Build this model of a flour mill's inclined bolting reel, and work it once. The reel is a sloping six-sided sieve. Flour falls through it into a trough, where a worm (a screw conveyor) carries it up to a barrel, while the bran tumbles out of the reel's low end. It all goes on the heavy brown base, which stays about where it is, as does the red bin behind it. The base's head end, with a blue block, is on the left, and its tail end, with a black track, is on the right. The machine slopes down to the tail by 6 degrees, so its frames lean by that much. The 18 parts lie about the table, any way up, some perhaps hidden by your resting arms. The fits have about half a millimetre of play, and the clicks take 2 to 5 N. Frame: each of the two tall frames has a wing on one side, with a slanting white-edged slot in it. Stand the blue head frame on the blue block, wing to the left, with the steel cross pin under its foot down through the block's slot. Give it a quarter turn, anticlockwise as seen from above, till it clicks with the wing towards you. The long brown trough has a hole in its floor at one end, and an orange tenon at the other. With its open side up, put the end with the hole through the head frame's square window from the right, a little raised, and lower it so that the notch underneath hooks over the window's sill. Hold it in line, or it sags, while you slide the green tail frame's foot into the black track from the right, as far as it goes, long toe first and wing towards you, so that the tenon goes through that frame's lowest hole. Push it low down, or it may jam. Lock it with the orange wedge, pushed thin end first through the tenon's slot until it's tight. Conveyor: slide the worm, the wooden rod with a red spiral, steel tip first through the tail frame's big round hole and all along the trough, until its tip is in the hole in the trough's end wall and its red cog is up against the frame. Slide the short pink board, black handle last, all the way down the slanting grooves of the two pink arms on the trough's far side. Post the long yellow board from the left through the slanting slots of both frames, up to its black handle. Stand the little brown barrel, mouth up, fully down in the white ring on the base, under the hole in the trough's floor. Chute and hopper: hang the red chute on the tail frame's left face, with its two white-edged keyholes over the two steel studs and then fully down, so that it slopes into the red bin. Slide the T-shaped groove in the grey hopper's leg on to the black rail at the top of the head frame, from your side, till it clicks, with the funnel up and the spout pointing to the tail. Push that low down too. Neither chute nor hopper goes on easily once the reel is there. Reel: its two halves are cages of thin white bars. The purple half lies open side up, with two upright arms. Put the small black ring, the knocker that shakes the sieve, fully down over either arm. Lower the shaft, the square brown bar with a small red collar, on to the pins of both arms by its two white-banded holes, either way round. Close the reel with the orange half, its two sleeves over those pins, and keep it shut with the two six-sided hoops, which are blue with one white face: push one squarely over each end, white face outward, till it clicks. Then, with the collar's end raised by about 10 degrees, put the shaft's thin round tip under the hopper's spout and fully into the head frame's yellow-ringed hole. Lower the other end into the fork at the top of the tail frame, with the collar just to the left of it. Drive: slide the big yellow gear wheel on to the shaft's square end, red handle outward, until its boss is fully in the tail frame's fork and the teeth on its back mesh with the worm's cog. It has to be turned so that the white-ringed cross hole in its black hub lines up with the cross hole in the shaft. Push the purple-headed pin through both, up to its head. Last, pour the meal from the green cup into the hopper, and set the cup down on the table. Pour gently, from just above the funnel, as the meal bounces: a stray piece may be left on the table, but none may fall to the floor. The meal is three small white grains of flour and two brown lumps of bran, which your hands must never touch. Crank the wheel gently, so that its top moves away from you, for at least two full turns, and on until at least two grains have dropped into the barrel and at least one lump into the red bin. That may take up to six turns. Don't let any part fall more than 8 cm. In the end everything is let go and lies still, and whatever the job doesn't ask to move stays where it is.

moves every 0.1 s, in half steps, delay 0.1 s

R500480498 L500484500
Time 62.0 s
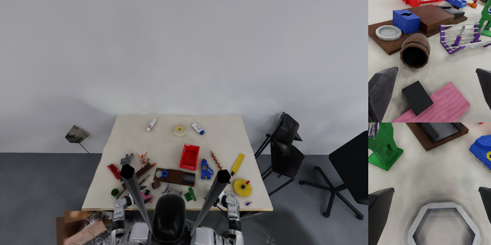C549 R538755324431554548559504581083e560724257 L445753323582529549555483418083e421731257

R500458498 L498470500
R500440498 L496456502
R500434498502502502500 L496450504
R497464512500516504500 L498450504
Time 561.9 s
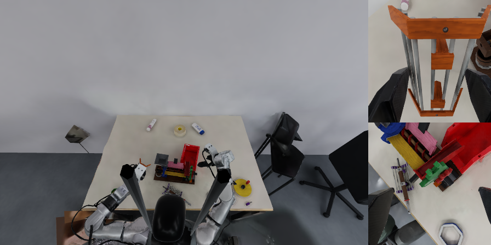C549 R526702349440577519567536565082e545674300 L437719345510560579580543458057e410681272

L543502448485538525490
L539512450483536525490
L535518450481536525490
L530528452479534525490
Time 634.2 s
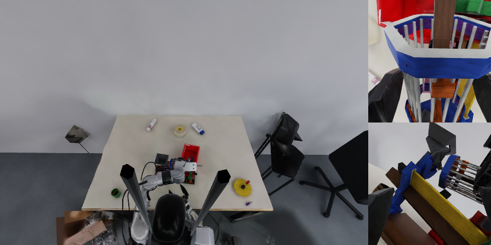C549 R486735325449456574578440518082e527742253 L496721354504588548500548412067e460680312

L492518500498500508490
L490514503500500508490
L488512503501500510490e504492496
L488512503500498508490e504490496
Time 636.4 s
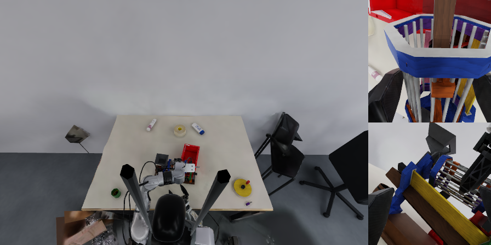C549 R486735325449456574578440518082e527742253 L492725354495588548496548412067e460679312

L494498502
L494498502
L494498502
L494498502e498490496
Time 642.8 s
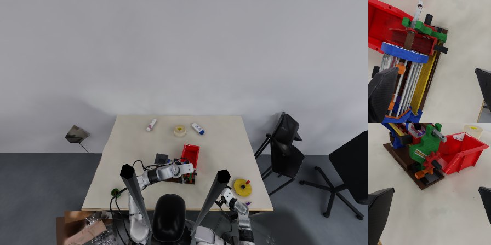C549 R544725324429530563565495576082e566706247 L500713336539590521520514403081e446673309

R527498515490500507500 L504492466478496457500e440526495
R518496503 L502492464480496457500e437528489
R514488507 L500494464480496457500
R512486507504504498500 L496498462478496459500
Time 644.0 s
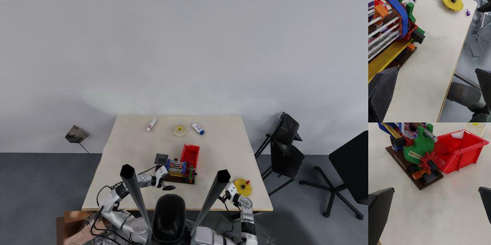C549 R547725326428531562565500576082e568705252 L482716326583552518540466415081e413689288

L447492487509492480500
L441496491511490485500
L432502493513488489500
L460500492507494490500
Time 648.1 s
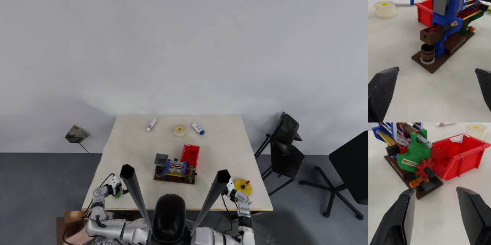C549 R543729334425524562565511575023e567711261 L425724332578532553557498418081e409687274

R482552535479504523477
R476550533475500521500
R464546538471496522500
R448544545467492526500
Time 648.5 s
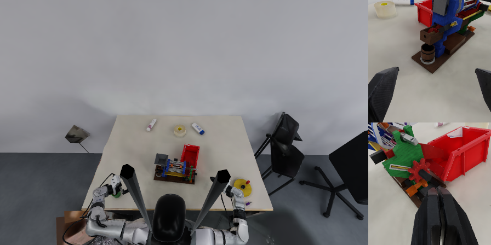C549 R539735343423518561563530572000e564717270 L425724332578532553557498418081e409687274

R450546535467490522500
R459538522473490515500
R467538512476492509500
R470536506482492505500
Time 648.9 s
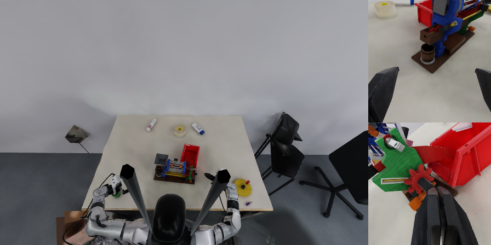C549 R532741348418518555556547568000e559720280 L425724332578532553557498418081e409687274

R470534504486492505500
R474528501488494503500
R478522501490494503500
R480516501492494500500
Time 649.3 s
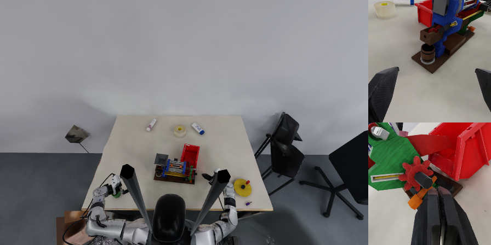C549 R529746349417520552553554565000e557721283 L425724332578532553557498418081e409687274

R478514503494494502500
R478514503494494502500
R478514503494494502500
R482510501496494500500
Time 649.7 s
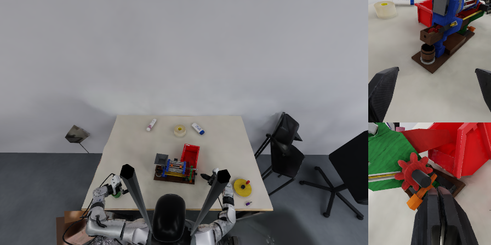C549 R527748350416520551552557564000e555721285 L425724332578532553557498418081e409687274

R486506499498494498500
R488502499498494498500
R488500499
R488500501
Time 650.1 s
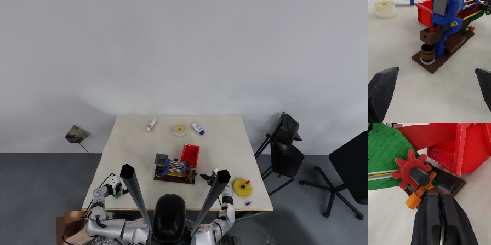C549 R527749350416520550551558563000e555722286 L425724332578532553557498418081e409687274

R488500499
R490500501
R492500498
R496500500
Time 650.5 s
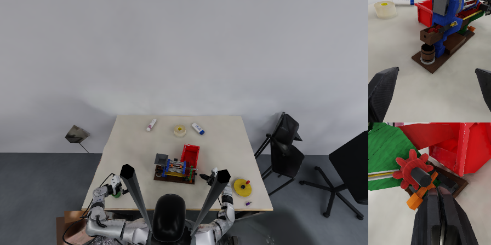C549 R526749349415521548551558564000e555721286 L425724332578532553557498418081e409687274

hold
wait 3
R494500500
R488498501
R484496501
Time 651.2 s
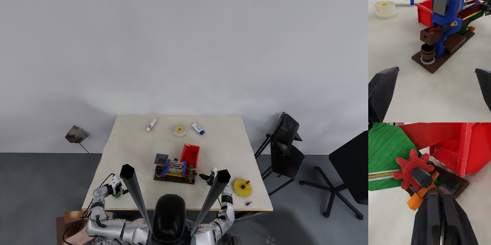C549 R525749350415521548551557564000e554722286 L425724332578532553557498418081e409687274

R484496501
R484496501502500504500
R486496501
R490496501
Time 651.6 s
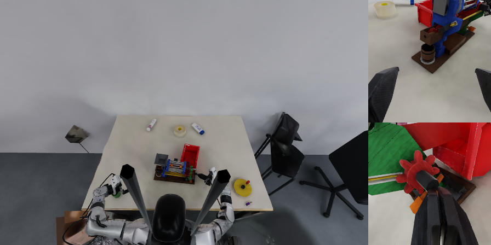C549 R522749350414521547550558565000e554722286 L425724332578532553557498418081e409687274

R494494502
R494494502
R494494500
R492494500
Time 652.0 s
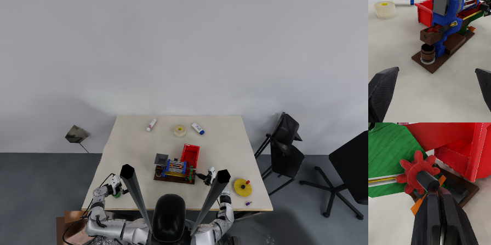C549 R521748350415521548550557565000e554722286 L425724332578532553557498418081e409687274

R492494500500498504500
R492494498
R494494498
R492494498
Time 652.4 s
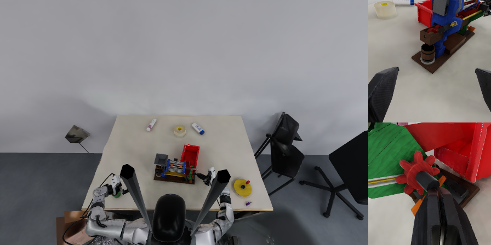C549 R521748350415521548550558564000e554723286 L425724332578532553557498418081e409687274

R494494498
R492494498
R494494498
R494494498
R494494500
R494494500
R498496500
R502498500
R504500500502500500500
R508502502
R506502502
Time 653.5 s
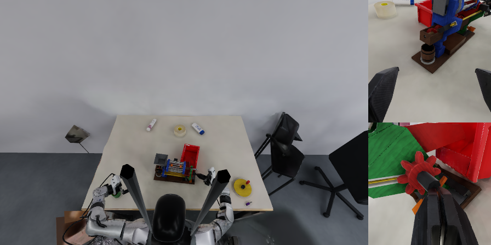C549 R521748350414520547549558565000e554723286 L425724332578532553557498418081e409687274

R506502502
R506502502
R506504502
R506504502
R506504502
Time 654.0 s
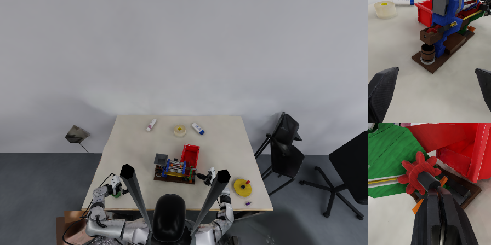C549 R521748350414519547549558566000e554723286 L425724332578532553557498418081e409687274

R504504502
R504504500
R504502500
hold
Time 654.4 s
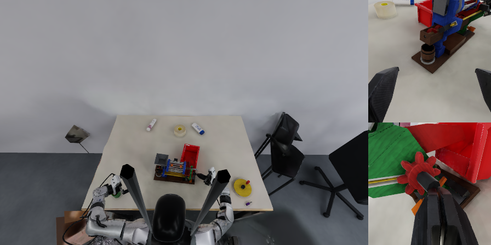C549 R521748350414520547549557566000e554723286 L425724332578532553557498418081e409687274

hold
hold
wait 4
R520496491498502500500
R537492482
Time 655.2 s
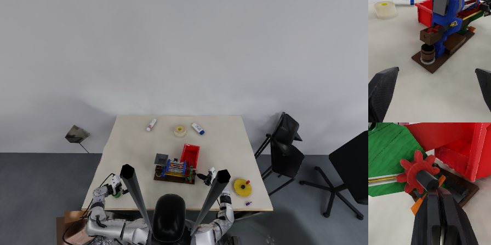C549 R522749349415521548550557565000e555722285 L425724332578532553557498418081e409687274

R545488478500498494500
R539488478501494488500
R533494482503488476540
R527500483502484466540
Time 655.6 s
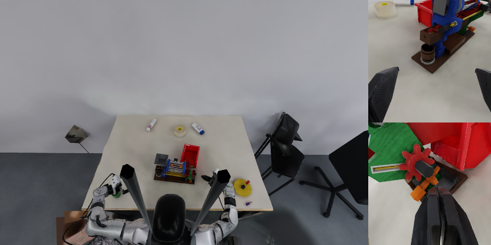C549 R530747346416527546553553566010e558719283 L425724332578532553557498418081e409687274

R523506485502482460536
R521508485500482458517
R521512487500482458505
R523514487500482458500
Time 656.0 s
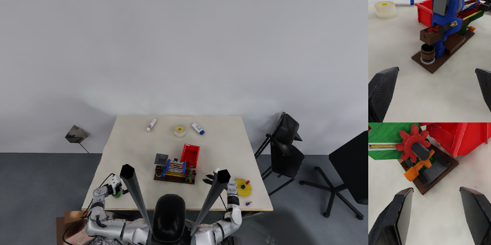C549 R535747343420547538557539572045e561714283 L425724332578532553557498418081e409687274

R523518489500482458500
R525518489500482458500
R524520491500482458500
R526520493500482458500
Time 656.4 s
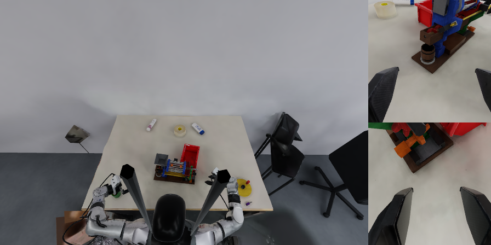C549 R539750341431565530557525578045e562710284 L425724332578532553557498418081e409687274

R524520495500482458500
R526520497502482458500
R524520497502482458500
R524518501504482456500
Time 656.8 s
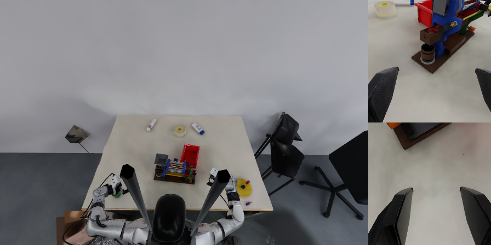C549 R542753341445580523552512585045e562708285 L425724332578532553557498418081e409687274

R524516503506482456500
R526516503506482458500
R528512505506482458500
R530508506508480458500
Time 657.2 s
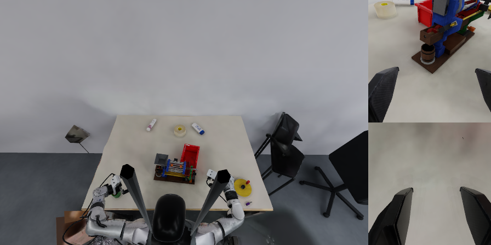C549 R545756341463591520543498590045e562706286 L425724332578532553557498418081e409687274

R536504506508480458500
R540502506510480457500
R542498506510480457500
R542494506512480457500
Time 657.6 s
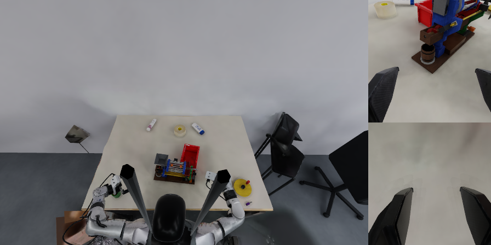C549 R551756341483596521529485595045e563704286 L425724332578532553557498418081e409687274

R544490504510480459500
R548488502510480459500
R550486499510480459500
R550484497510478457500
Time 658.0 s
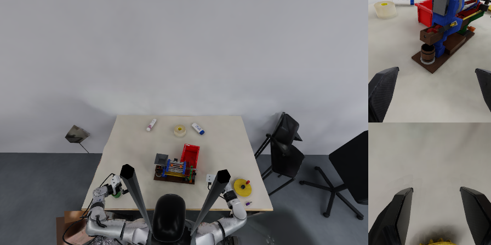C549 R558755340502597525513475596045e564701284 L425724332578532553557498418081e409687274

R552484491506478458500
R553484485504476458500
R555482481502476460500
R553482479502476460500
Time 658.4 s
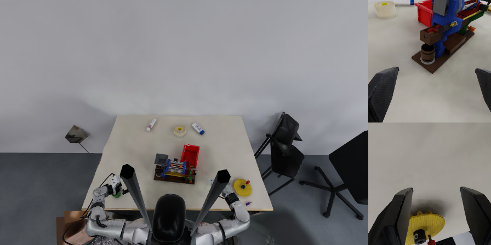C549 R567752337521593529492472596045e566698281 L425724332578532553557498418081e409687274

R553482479500476460500
R553484479498476460500
R557488481498476458500
R557490483498476458500
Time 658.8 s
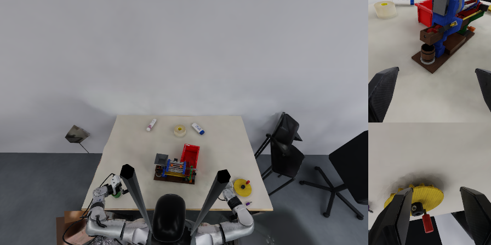C549 R575749333537587532473477594045e567694276 L425724332578532553557498418081e409687274

R561494485498476458500
R564496489498476458500
R562500493496478462500
R556500497498482466500
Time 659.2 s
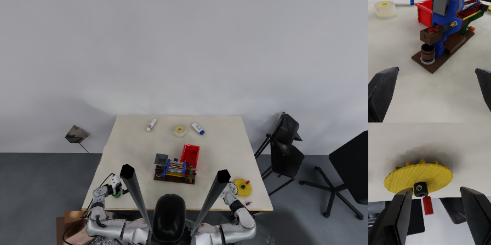C549 R583750331549579537455487588045e568692273 L425724332578532553557498418081e409687274

R554500497498486470500
R540498498499492478500
R534498498499492482500
R532500498499494484500
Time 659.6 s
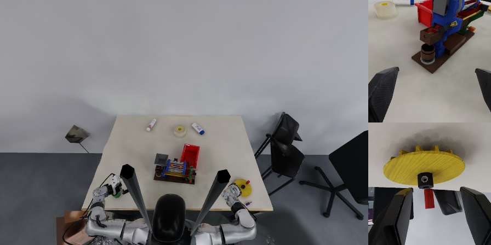C549 R588750331555573541447493585045e568693273 L425724332578532553557498418081e409687274

R532502498497492484500
R532500500499494484500
R528504499497492484500
R528504499497494484500
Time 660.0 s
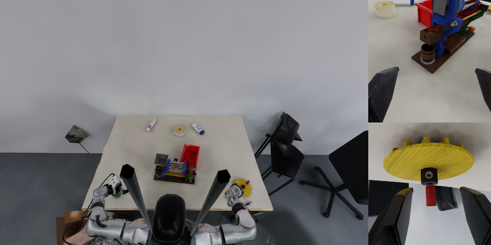C549 R592751331558569543443497582045e568693273 L425724332578532553557498418081e409687274

R526502499499496486500
R520502499499498490500
R516500497500500494500
R514498497
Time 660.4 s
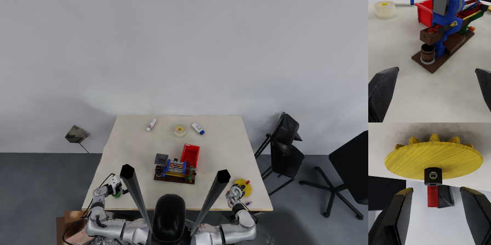C549 R593751331559567544440500580045e568694273 L425724332578532553557498418081e409687274

R512498497
R514498497
R514498497
R510498497
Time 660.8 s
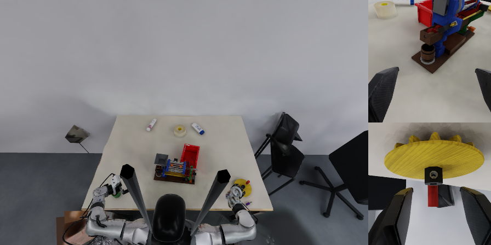C549 R594751331560567544441500581045e568694273 L425724332578532553557498418081e409687274

R504500498
hold
hold
hold
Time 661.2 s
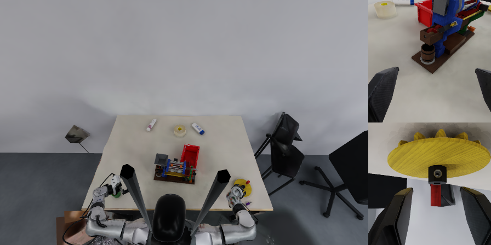C549 R595751331561566544441501581045e568695273 L425724332578532553557498418081e409687274

hold
R511512511502500498500
R521522521
R527528525
R531522520
R527516517
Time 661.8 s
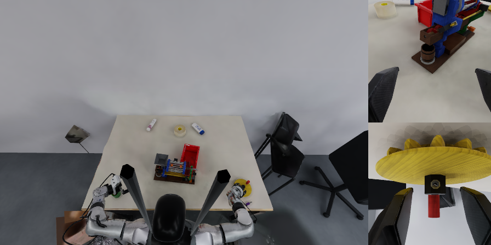C549 R598756334561566544441501581045e567699276 L425724332578532553557498418081e409687274

R523512513
R512504509
R506502504
R500498504502498498460
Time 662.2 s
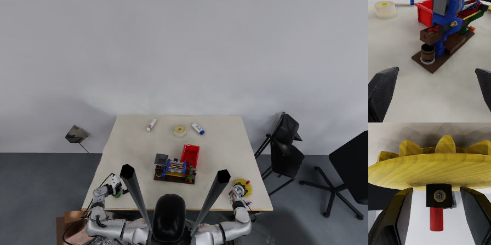C549 R601758335562565544441501581045e567701277 L425724332578532553557498418081e409687274

R498498504502498500460
R498498502500500500468
R498500500500500500479
R498500500500500500479
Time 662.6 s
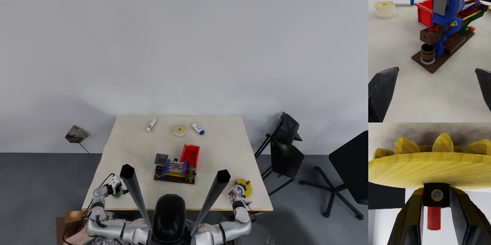C549 R601758336562565545441501580022e567701277 L425724332578532553557498418081e409687274

R498500502500500500479
R500490500
R500480500
R500466502
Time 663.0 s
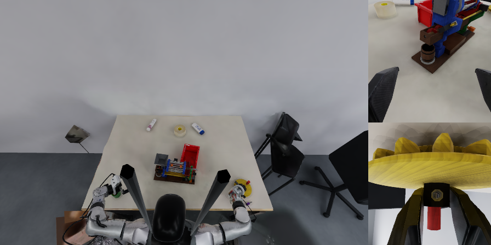C549 R600757335561566544440502580022e567700277 L425724332578532553557498418081e409687274

R502454504
R500464506
R498480504
R500490506
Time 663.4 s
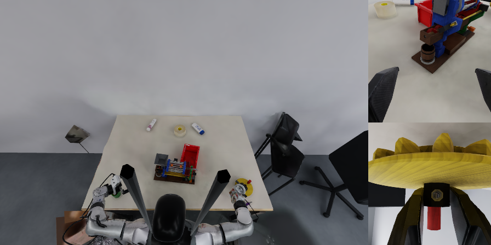C549 R600753335561566544440502580022e567698276 L425724332578532553557498418081e409687274

R502490506
R504490504
R504490504
R504492504
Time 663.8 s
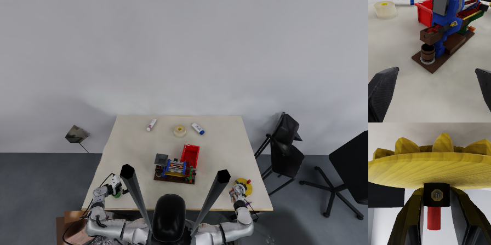C549 R600752336561566544440502580022e567697276 L425724332578532553557498418081e409687274

R504494502
R504496502
hold
hold
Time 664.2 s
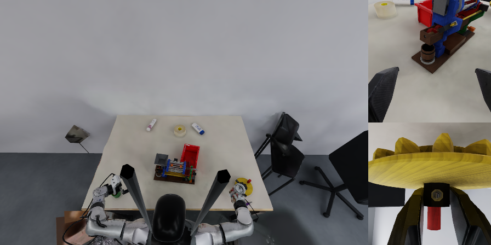C549 R601751336562565544441501581022e567697276 L425724332578532553557498418081e409687274

hold
hold
R490492505497504514490
R482482507493508528490
R468476510490510541490
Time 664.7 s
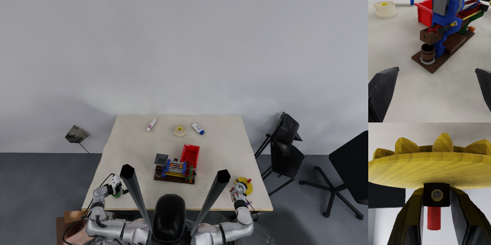C549 R600749337558569543442498582022e567696277 L425724332578532553557498418081e409687274

R456478506490510545490
R438480507490508545490
R428478510492506544490
R418476510492504544490
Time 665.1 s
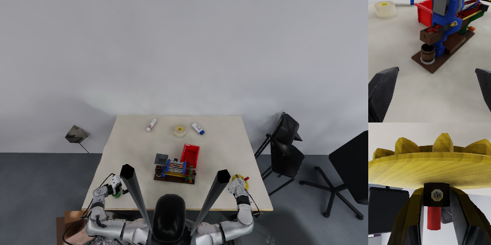C549 R591744339542583536449489585022e566693278 L425724332578532553557498418081e409687274

R412478508490502543490
R428486506492498532490
R426488508494496532490
R420486508494496536490
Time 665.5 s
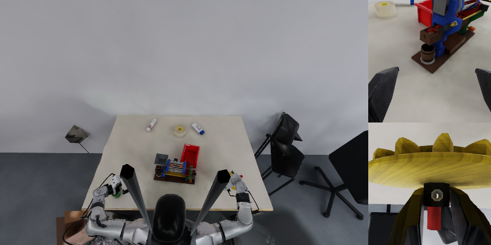C549 R580741340526591531454483587022e566692280 L425724332578532553557498418081e409687274

R428488510496496532490
R424492508496494534490
R418494508498494538490
R432494507500494530490
